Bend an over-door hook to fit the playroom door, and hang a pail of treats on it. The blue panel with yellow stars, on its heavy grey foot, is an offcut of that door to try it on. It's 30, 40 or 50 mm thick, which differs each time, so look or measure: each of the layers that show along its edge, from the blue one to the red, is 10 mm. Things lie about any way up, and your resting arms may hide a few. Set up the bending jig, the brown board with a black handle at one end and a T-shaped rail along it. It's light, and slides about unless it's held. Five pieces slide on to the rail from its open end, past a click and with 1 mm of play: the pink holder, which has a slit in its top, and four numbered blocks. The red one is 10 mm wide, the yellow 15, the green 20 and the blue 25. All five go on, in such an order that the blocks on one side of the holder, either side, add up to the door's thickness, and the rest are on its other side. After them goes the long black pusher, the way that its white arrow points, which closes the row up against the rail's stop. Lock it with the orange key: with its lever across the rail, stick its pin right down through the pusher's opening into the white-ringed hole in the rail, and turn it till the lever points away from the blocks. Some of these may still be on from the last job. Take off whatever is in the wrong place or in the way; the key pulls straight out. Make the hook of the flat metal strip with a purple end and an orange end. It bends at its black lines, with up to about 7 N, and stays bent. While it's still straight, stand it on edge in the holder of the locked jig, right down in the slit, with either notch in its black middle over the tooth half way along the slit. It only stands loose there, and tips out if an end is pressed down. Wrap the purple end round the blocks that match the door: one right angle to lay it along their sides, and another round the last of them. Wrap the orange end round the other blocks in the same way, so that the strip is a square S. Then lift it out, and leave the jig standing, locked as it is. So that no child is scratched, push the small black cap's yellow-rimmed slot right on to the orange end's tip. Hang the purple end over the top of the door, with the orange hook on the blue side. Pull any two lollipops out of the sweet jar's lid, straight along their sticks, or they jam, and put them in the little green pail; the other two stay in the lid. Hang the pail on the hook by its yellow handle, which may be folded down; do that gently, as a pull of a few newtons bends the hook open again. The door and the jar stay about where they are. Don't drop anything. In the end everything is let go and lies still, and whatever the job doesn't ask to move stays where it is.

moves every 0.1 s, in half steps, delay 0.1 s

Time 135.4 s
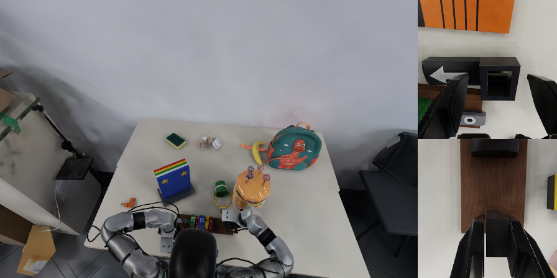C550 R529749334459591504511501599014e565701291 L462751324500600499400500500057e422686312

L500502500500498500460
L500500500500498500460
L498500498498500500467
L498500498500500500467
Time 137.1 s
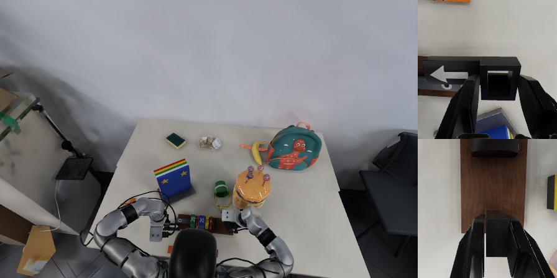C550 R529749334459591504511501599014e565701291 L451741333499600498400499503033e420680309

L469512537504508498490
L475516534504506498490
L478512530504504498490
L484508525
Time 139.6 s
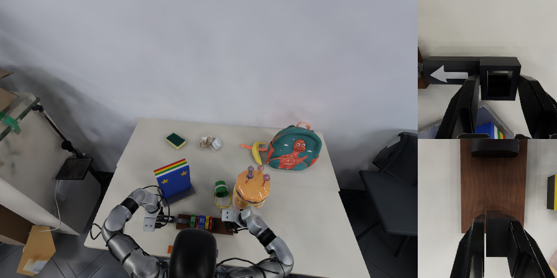C550 R529749334459591504511501599014e565701291 L444748343500600500400500509033e423685313

L506498498
L512498497498502500490
L514498495
L506502496
L500502496
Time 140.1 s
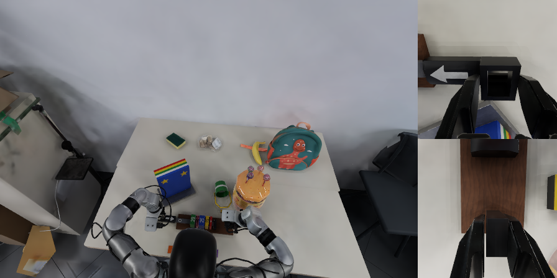C550 R529749334459591504511501599014e565701291 L447747343501600499400501510033e424684313

L498502498
L496502498
L498502498
L498502498
L498502498
hold
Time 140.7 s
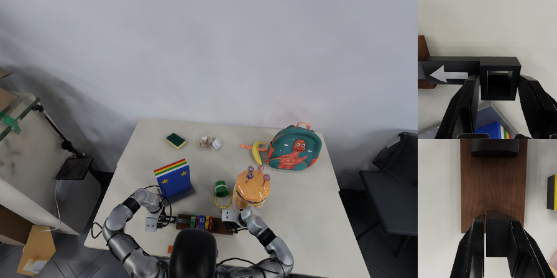C550 R529749334459591504511501599014e565701291 L447747343501600499400501510033e424684314

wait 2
L502500498
L506500500
L508500499
L510500499
L506500500
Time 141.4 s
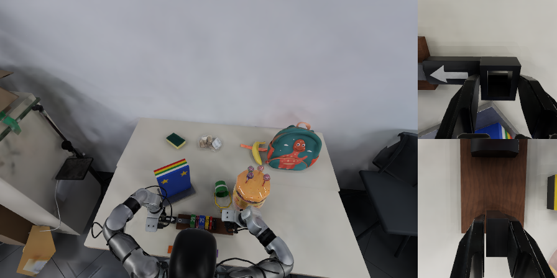C550 R529749334459591504511501599014e565701291 L447748342500600499400500510033e424685314

L504500500
hold
hold
L518498499
L536498495498500498490
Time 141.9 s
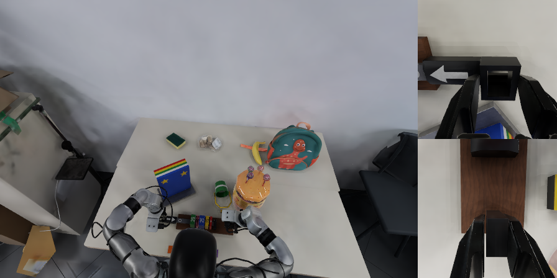C550 R529749334459591504511501599014e565701291 L448748342500600499400500510033e424685314

L550498494
L554500494
L551502492
L534500495
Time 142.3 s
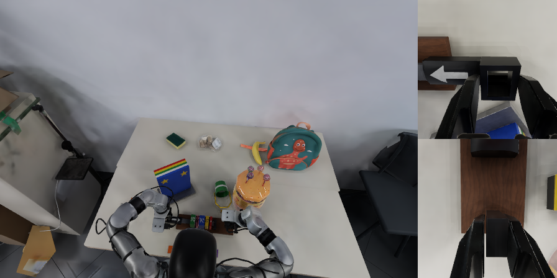C550 R529749334459591504511501599014e565701291 L454747342497600499401498510034e427685316

L538502493500500494490
L546502492499500492490
L550502492497502490490
L553502492497502488490
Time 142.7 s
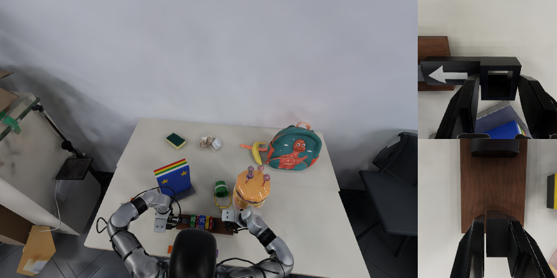C550 R529749334459591504511501599014e565701291 L454747342494600500401494509034e427685316

R496500500 L555502489497502486490
R494500500 L559502489497502484490
R492500501 L563504487495504482490
R490500499 L561504487495504482490
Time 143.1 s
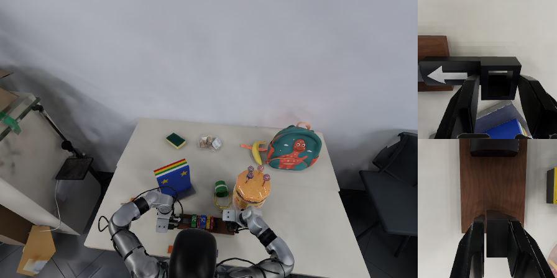C550 R530749334460592504512501599014e566701291 L455747342491600501401491508034e428685317

R488500499 L557504487494504480490
R488500499 L557504485494504480490
R488500499 L555504485494506480490
R486500499 L555504485494506478490
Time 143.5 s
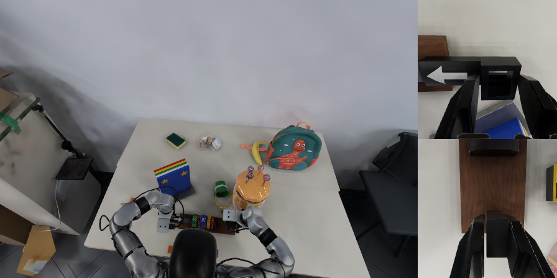C550 R531749334461592504513501599014e566701291 L456747342490599501401490507034e429685317

R488500499 L555504485494506478490
R488500499 L555504485494506478490
R486500499 L555504485494506478490
R486500499 L555504485494506478490
R486500499 L537504489494506480490
R488500499 L517504491494506480490
R486500499 L499504492494506480490
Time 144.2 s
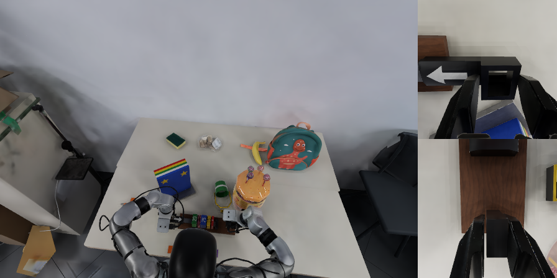C550 R530749334460592504512501599014e566701291 L457747342494600500400494507034e428685317

R492500499 L460502499498504494490
L450502504
R504500500 L448502506
R512500499 L446502506500498506490
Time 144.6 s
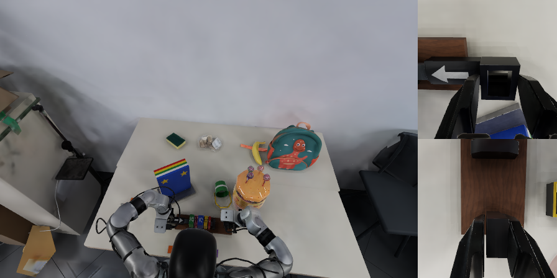C550 R526749334456590504510500600014e565702291 L456747341503600498401504511034e427685316

R518500499500502494490 L454500506501498508490
R522502500499504492490 L452500508503496510490
R526502500499506492490 L450500508503496512490
R528502500497506492490 L447500510505494512490
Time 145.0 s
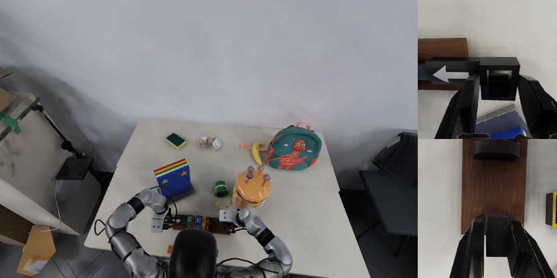C550 R524749334454589504508500600015e565702292 L454747341506600496401506512034e426685315

R530502500497506490490 L445502511503494512490
R532504499497506490490 L443502511503494514490
R534506499497508488490 L439500511505494514490
R536506499497510488490 L441502511505492516490
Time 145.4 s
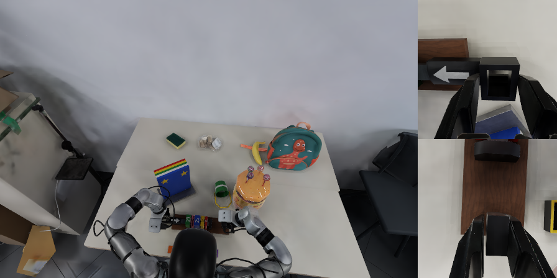C550 R523748334453588504506499600015e565703292 L453747341508600496401509513034e425685315

R538508499495510486490 L445502511505492518490
R542508499495510486490 L449502510505492518490
R542508501495510486490 L449502510505492518490
R542508501495510486490 L449502510505492518490
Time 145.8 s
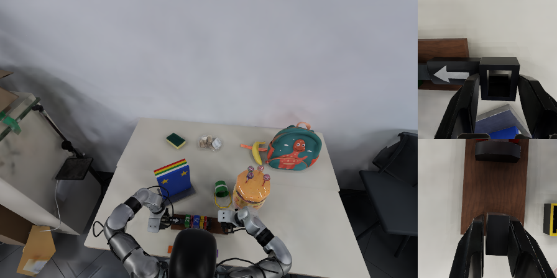C550 R522748334452588504505498600015e565703292 L452747341509600496401509514034e425685314

R542508501495510486490 L451502510503492518490
R520502498500504494487 L484502503500496506490
R514502501500502496487 L492502501
R510502501500502496487 L496502500
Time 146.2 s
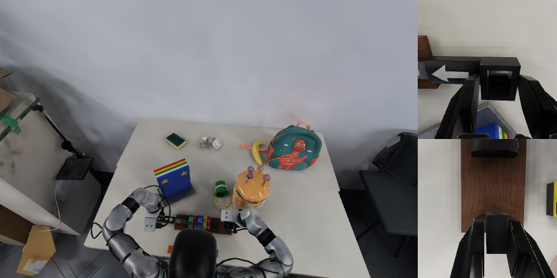C550 R527749334457590504510501600014e565702291 L445747343500600498401500510034e424684313

R506502501
R504502502 L504502498
L504500498
hold
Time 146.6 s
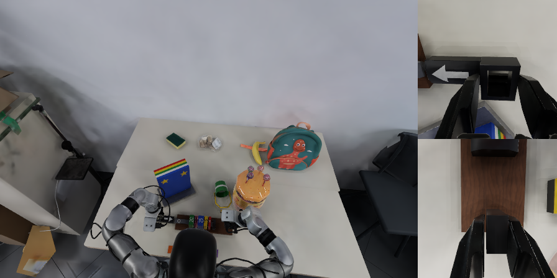C550 R528749334458591503510501600014e565702291 L445748343499600499400499509034e424684313

hold
hold
L504500496498500496490
L505498492495500492490
L505498492495500492490
L504498496
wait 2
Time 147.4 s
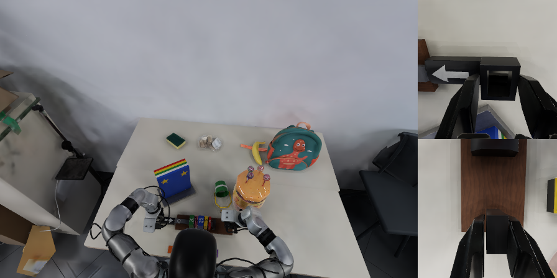C550 R528749334458591503510501600014e565702291 L445748341502600496401502510034e423684313

hold
L498498502502496498490
L498498504
L498498504
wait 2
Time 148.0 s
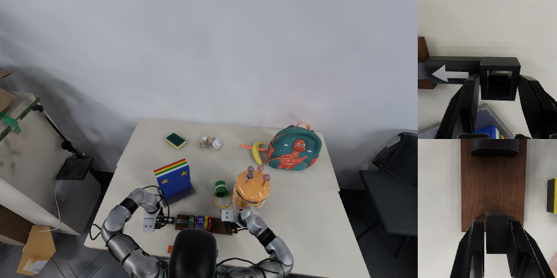C550 R528749334458591503510501600014e565702291 L445747342503600497400503508034e423684313

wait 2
L504500500
L508500499
L512500499
L514500497
L510500497
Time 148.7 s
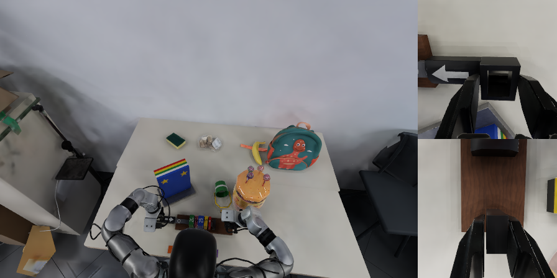C550 R528749334458591503510501600014e565702291 L446747342503600497400504508034e423684313

L506498498
hold
hold
hold
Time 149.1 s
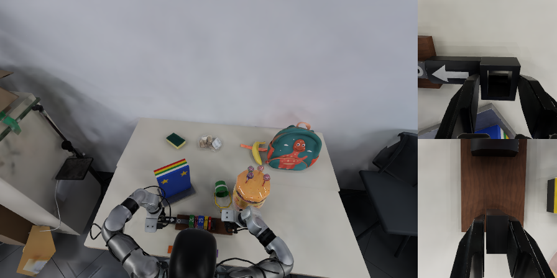C550 R528749334458591503510501600014e565702291 L447747342504600497400504508034e423684313

hold
L518498499
L534498495498502498490
L550500494
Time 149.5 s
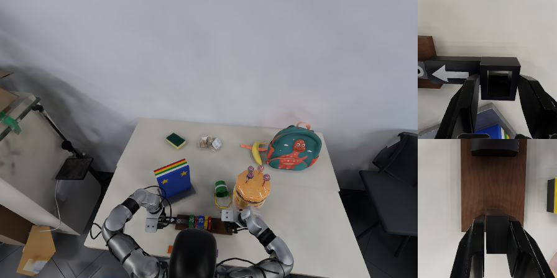C550 R528749334458591503510501600014e565701291 L449747341502600497400502508034e424684314

L554500494
L550500494
L532500495
L526500496
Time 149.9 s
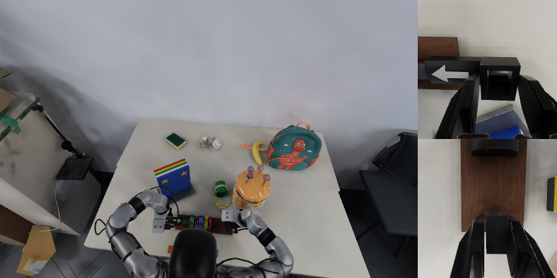C550 R528749334458591504510501600014e565701291 L456747341503600497400503508034e426685316

L524500496500500500490
L526500496
L524500496
L522500496
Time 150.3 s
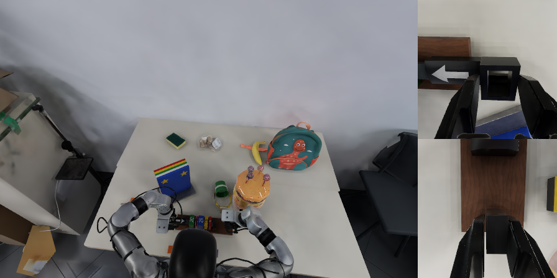C550 R528749334458591504510501600014e565701291 L459747340502600497400503508034e427685317

L522500496
L522500496
L516500497
L510500497
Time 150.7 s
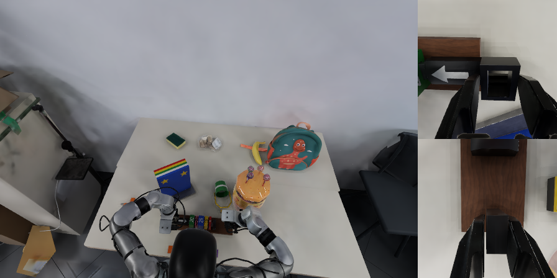C550 R528749334458591504510501600014e565701291 L462747340502600497400502508033e429685317

L506498500
L506498500
L506500498
L506500498
L504500500
L504500498
hold
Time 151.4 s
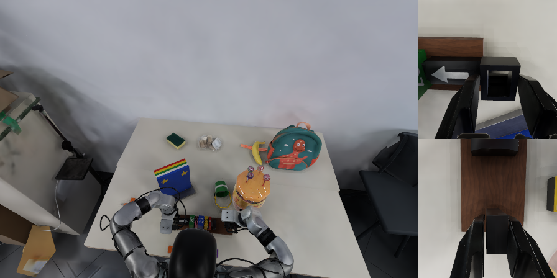C550 R528749334458591504510501600014e565701291 L462747340502600497400503508033e429685318

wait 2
L500500500500502500514
L498502500500502502509
L496502500500502502507
L492502505
L496500504
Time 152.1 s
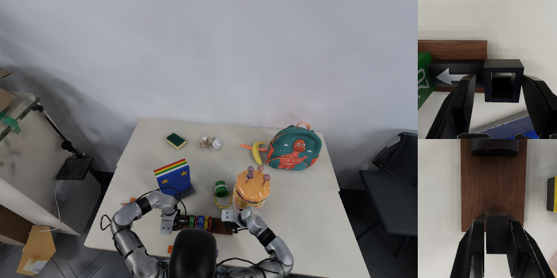C550 R528749334458591504510501600014e565701291 L463748339503600496401504510042e429686318

L502500504
L508500503
L512500503
L514500503
L514500503
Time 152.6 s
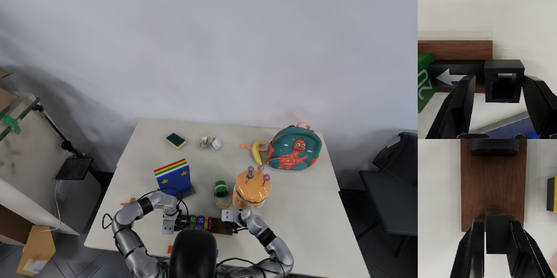C550 R528749334458591504510501600014e565701291 L466748339502600496401503510042e431686319

L514500503
L512500503
L514500503
L514500501
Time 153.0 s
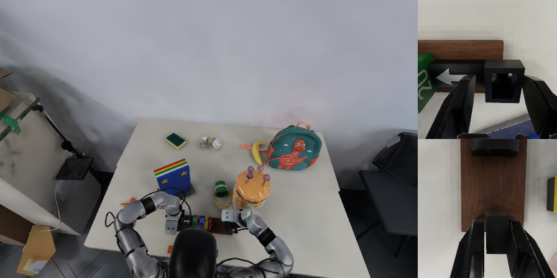C550 R528749334458591504510501600014e565701291 L468748339502600496401503510042e432686320

L514500501
L514500503
L516500503
L516500503
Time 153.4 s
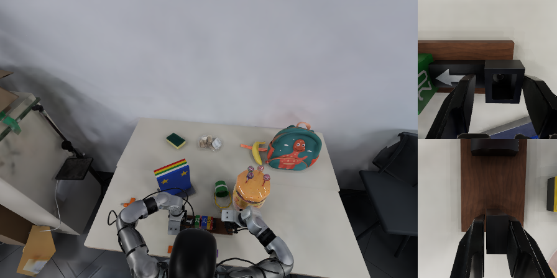C550 R528749334458591504510501600014e565701291 L471748339502600496401502510042e434687321

L510500503
L508500503
R496500500 L506500501
R496500500 L504500502
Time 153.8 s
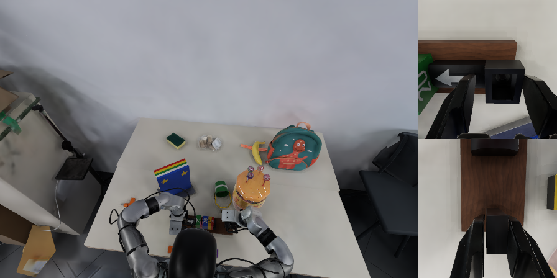C550 R529749334459591504510501599014e565701291 L472748339501600496400501510042e434687321

R496500500 L504500502
R496500500 L506500501
R496500500 L506500501
L506500501
L502500502500498498508
L500500502500498498508
L492470505502496500505
L483440507502494504500
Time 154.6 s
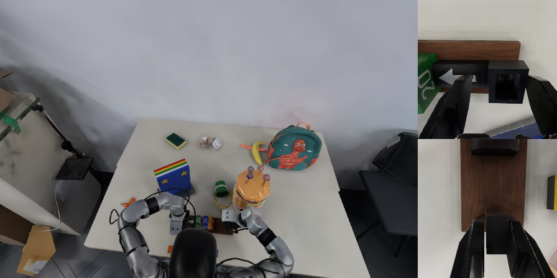C550 R529749334459591504510501599014e565701291 L472747339503600496400503509049e434686321

L457442516507482507500
R496500500 L435464519507472511500
L441484517507474511500
L439486519509472511500
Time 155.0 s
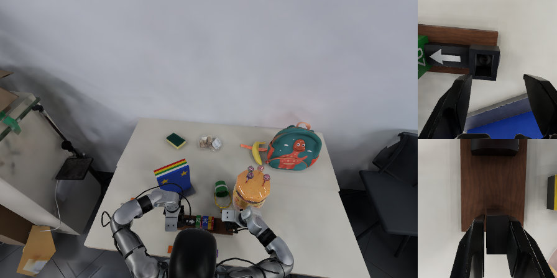C550 R529749334459591504510501599014e565701291 L465739341500600499400500499049e430681318

L429488520509468513500
L435490519507472513500
L435490519507472513500
L426488522509468513500
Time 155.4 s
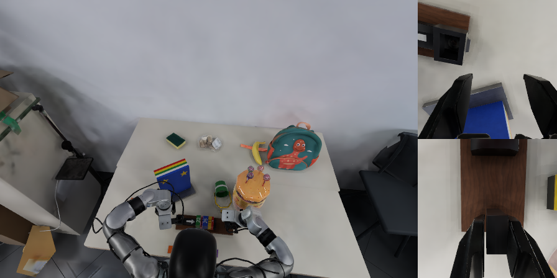C550 R529749334459591504510501599014e565701291 L456737343494600502401495484049e425680314

L431488520509470513500
L432488522509470515500
L424486524509468515500
L430488522509470513500
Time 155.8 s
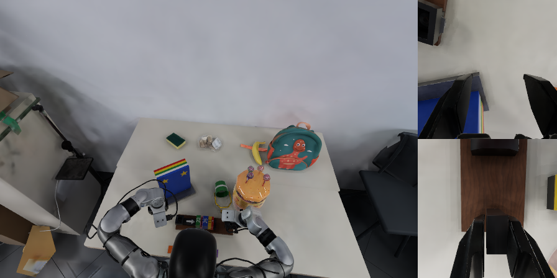C550 R529749334459591504510501599014e565701291 L446735345489599505406491468049e422679311

L426490522509468515500
L420488523509464517500e493486487
L429490520509470515500e495486490
L431496516507468515500
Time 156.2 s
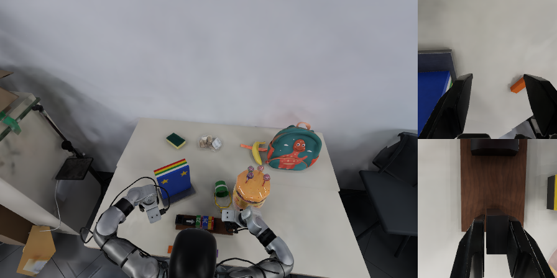C550 R529749334459591504510501599014e565701291 L435732349482598507413488452049e421677309

L425504514507464515500
L422502523512454519500
L423508520512452521500
L433516520512452521500
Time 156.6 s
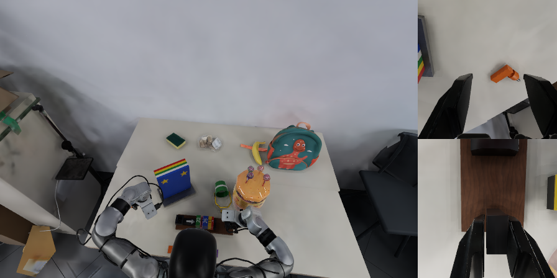C550 R529749334459591504510501599014e565701291 L426732352475596508425486435049e420677308

L439520519512454521500
L443520519512454519506
L443520519512454519506
L443520517512452521508
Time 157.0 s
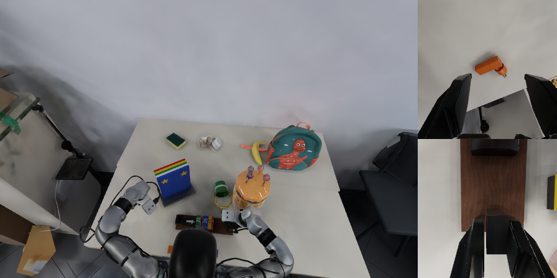C550 R529749334459591504510501599014e565701291 L419736355465593506444484418053e422679310

L445520517512452521505
L455510510509466517500
L457508510509468515505
L458508507507470515505
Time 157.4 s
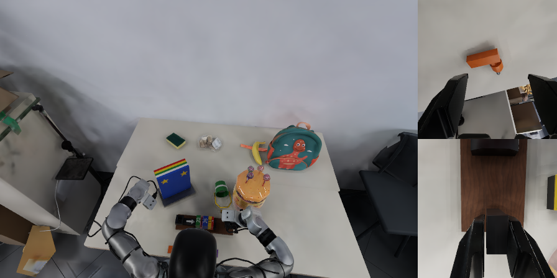C550 R529749334459591504510501599014e565701291 L414740358457590503464486408059e425682314

L458512507507468515500
L464504503505478512500
L466502501505480510505
L468502501503482510505
